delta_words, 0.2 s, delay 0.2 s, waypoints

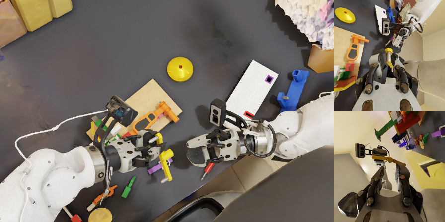R 55 848 138, -99 -6 -14, 3 85 -53, 31. L -20 805 143, 80 50 34, 60 -56 -57, 14. Camera 1001, 0 96 27, 100 0 0

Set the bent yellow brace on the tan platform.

R left 22 up 1 near 4 tipaway 0 open 1 L right 1 down 1 tipaway 0 close 14
